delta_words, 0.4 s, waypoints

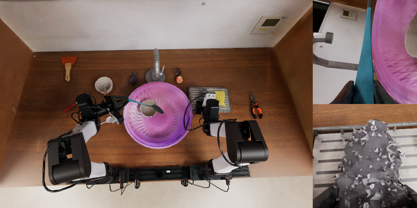R 277 881 355, 8 61 79, 100 -1 -9, 58. L -135 746 305, 88 12 46, 1 97 -26, 20. Camera 915, 1 93 36, 100 -1 0

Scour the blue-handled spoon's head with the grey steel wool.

R left 28 up 119 near 3 tipaway 3 ccw 17 close 10 L right 0 close 13
